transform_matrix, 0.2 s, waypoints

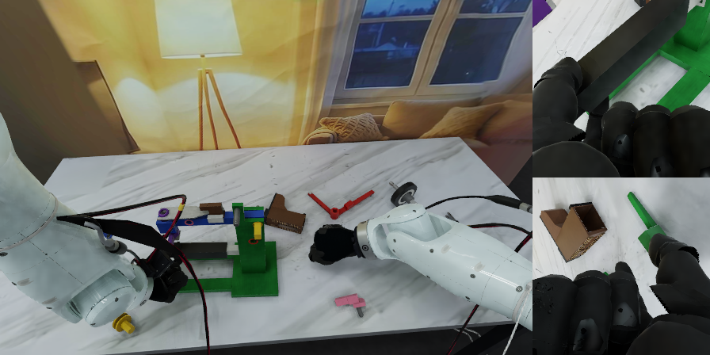R 477 -160 60, 25 -2 -97, -22 -97 -4, 29, tips 13 -125 204, 25 -151 201, -1 -111 118, 8 -116 107, 22 -114 97. L 458 201 95, 98 -18 -9, -14 -26 -96, 21, tips -5 138 197, -3 162 190, -10 125 107, -2 127 93, 8 125 80. Camera 77 -4 704, 72 -1 -70, -4 -100 -2
right matrix: 0.942 -0.225 0.249 0.477 -0.228 -0.974 -0.019 -0.160 0.246 -0.039 -0.968 0.060; gripper: 0.029; thumb: 0.013 -0.125 0.204; index: 0.025 -0.151 0.201; middle: -0.001 -0.111 0.118; ring: 0.008 -0.116 0.107; little: 0.022 -0.114 0.097
left matrix: -0.151 -0.137 0.979 0.458 -0.947 -0.263 -0.183 0.201 0.283 -0.955 -0.090 0.095; gripper: 0.021; thumb: -0.005 0.138 0.197; index: -0.003 0.162 0.190; middle: -0.010 0.125 0.107; ring: -0.002 0.127 0.093; little: 0.008 0.125 0.080

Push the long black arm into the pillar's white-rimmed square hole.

right matrix: 0.939 -0.231 0.254 0.477 -0.233 -0.972 -0.021 -0.160 0.252 -0.040 -0.967 0.061; gripper: 0.028
left matrix: -0.161 -0.141 0.977 0.457 -0.942 -0.272 -0.195 0.179 0.293 -0.952 -0.089 0.095; gripper: 0.000; thumb: -0.006 0.137 0.197; index: -0.004 0.163 0.191
